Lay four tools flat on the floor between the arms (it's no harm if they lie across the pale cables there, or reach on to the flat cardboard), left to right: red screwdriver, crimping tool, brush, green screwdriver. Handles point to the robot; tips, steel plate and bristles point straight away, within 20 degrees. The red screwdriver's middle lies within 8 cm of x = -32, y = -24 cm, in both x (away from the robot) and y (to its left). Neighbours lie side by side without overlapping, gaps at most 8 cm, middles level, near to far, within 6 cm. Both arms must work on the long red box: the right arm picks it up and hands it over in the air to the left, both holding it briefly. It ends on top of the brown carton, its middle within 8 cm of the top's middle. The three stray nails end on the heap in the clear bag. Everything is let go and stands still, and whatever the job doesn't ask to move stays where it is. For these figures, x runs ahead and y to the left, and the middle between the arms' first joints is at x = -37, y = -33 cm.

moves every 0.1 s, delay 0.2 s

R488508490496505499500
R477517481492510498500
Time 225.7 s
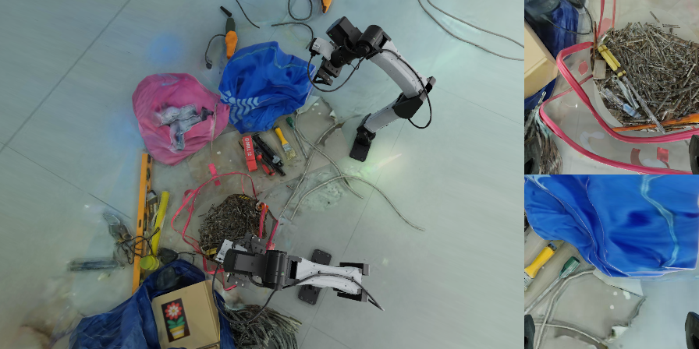C573 R552747425456588519538499593098 L482748261456589516535500594098

R462529471487518496491
R454536467484525494491
R450540464483531493490
R449540464483534493494
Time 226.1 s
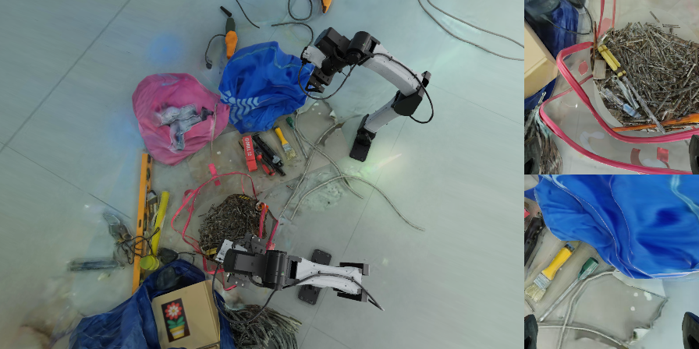C573 R542754415461591512544507590090 L482748261456589516535500594098

R449538464484536493492
R446533464486537494494
R443528463487537496491
R442528462488537496494
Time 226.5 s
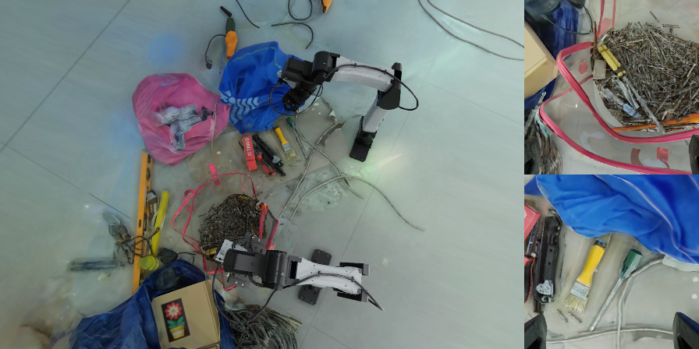C573 R526770400477597505568512572080 L482748261456589516535500594098

R444531461489536495493
R445535460489534494495
R447537463491531496500
R449538466492529498500
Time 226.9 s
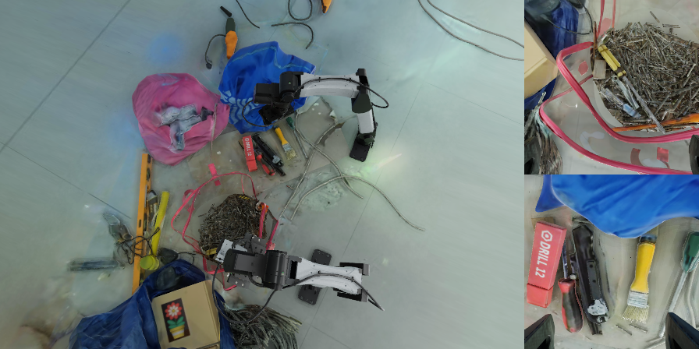C573 R507781387486599501588512546070 L482748261456589516535500594098

R458533473494524500500
R466527479495519502500
R479514487496513502500
R488504493497508502500
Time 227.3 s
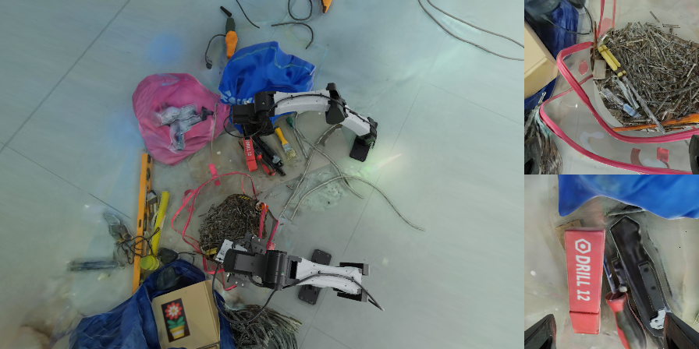C573 R493795378490599499597510524070 L482748261456589516535500594098

R491498495498505502500
R493498496499503502500
R494501496
R497503496
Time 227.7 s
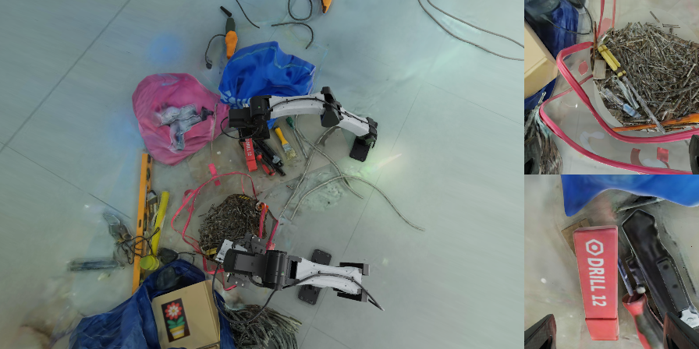C573 R490795377488599498598512518070 L482748261456589516535500594098

R498503497
R498503497
R498503497
R498503497
R498503497
R498503497
R498503497
R498503497
R498502498
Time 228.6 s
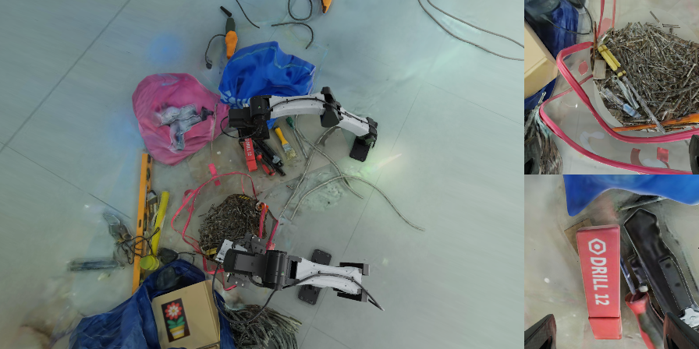C573 R490795377488599498598512517070 L482748261456589516535500594098

R498501498
R498501498
R498500499
R498500499
R498500499
R498500499
R498500499
R498500499
R498500499
R498499499
R498499499
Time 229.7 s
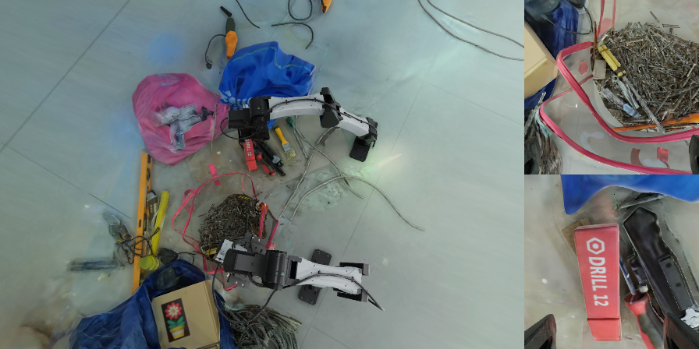C573 R490796377488599498598512517070 L482748261456589516535500594098

R498499499
R492516497499499501495
R485534495499498502495
R490546495500498497500
R501552496501498490500
R504543498501498491500
R502532499500498494500
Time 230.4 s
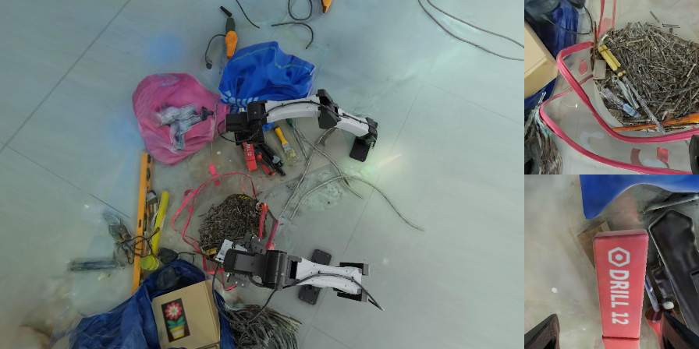C573 R486807376488599498598512517066 L482748261456589516535500594098

R500515500500499497500
R501508500500499497500
R500504500
R498500500
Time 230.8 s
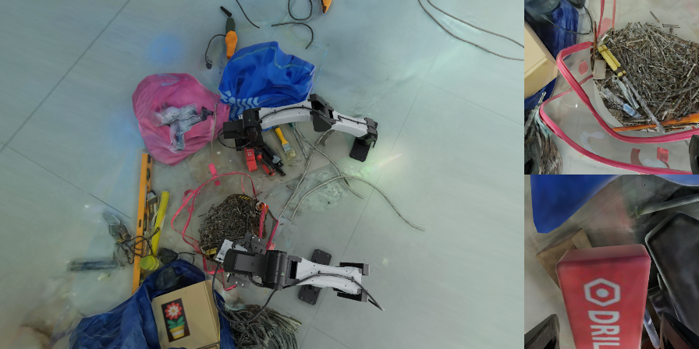C573 R486815375494600498598506517066 L482748261456589516535500594098

R498498500500499501460
R499499500500499500460
R499499500500499500460
R499499500500499500463
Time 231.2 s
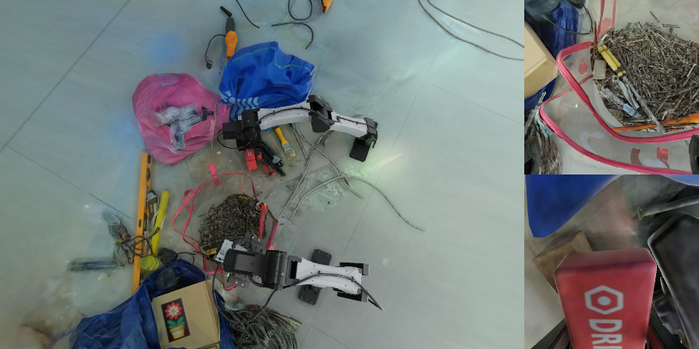C573 R486815375494600498598506517038 L482748261456589516535500594098

R499499500500499500463
R499499500500499500463
R499493500500499502490 L510502514501507501500
R498486500499499503490 L521504528502513501500
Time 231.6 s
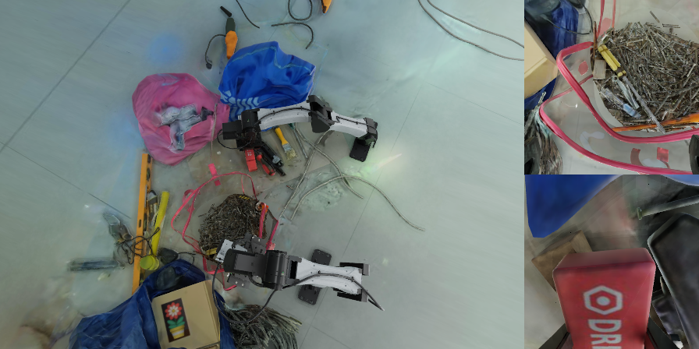C573 R486815375494600498598506517038 L482748261456589516535500594098

R499476500499499507490 L534505546505521503492
R498466500499499512490 L542503557507526506492
R503446497499498511490 L547504563509529507491
R508427495499498509490 L548506564509529507494
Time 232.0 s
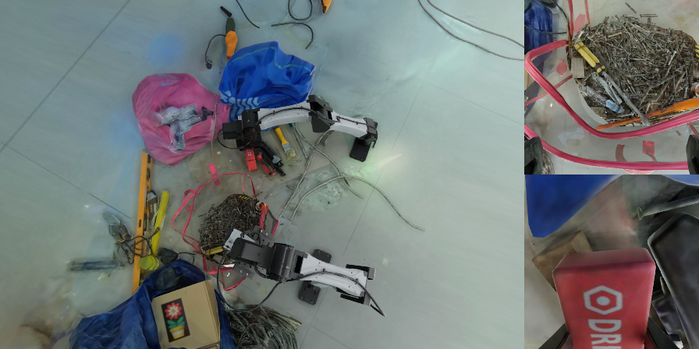C573 R486813375490599498598510517038 L492751275459587528557500582090

R521423484499496506490 L549508563509527508492
R527423473498495506490 L549509562509526508495
R538427465498494505490 L547510559508523510493
R541431463497495506490 L543512557506521511495
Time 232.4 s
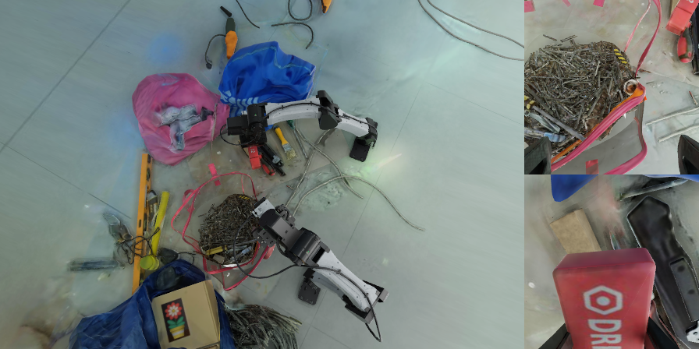C573 R495795370492600498597509522038 L509754299465578552583500556081

R543439466497496507490 L534518554502518512500
R545448470498497505490 L525522552499515513500
R538460478498498504490 L514524544496510512500
R531469483499499503490 L508523535494507511500
